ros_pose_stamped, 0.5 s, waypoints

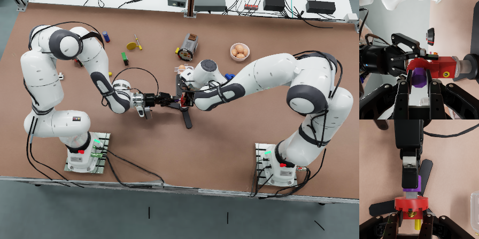R 261 -1 104, -2 26 -97, 100 9 1, 37. L 254 52 134, 10 -100 2, 1 -1 -100, 26. Camera -302 10 1276, 36 1 -93, 6 -100 1
right_pose: {position: {x: 0.2613, y: -0.0007, z: 0.1043}, orientation: {x: -0.667, y: -0.734, z: -0.091, w: 0.094}}
right_gripper: {position: 0.0367}
left_pose: {position: {x: 0.2542, y: 0.0518, z: 0.1336}, orientation: {x: -0.031, y: 0.701, z: -0.712, w: 0.038}}
left_gripper: {position: 0.0265}

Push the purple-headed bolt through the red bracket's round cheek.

right_pose: {position: {x: 0.2558, y: -0.0075, z: 0.0794}, orientation: {x: -0.666, y: -0.736, z: -0.072, w: 0.095}}
right_gripper: {position: 0.0000}
left_pose: {position: {x: 0.2506, y: 0.0326, z: 0.1436}, orientation: {x: -0.091, y: 0.687, z: -0.720, w: -0.034}}
left_gripper: {position: 0.0002}
